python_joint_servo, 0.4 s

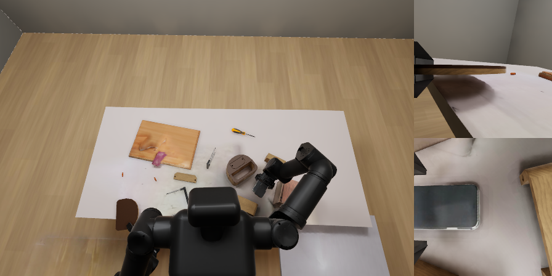R joints 82 -140 -14 -105 2 11 16, 281 -323 49, 0 0 -100, 59 81 0, 77. L joints 49 19 -5 -76 -22 7 68, 26 480 38, 67 73 -15, 3 -23 -97, 11. Camera 6 3 1375, 40 2 -92, 1 -100 -2
right.servo_j([1.426, -2.444, -0.244, -1.837, 0.042, 0.186, 0.285])
right.gripper.move(0.077)
left.servo_j([0.854, 0.334, -0.088, -1.324, -0.377, 0.125, 1.181])
left.gripper.move(0.011)

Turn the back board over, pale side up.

right.gripper.move(0.078)
left.servo_j([1.161, 0.416, 0.014, -1.712, -0.127, -0.052, 0.925])
left.gripper.move(0.000)
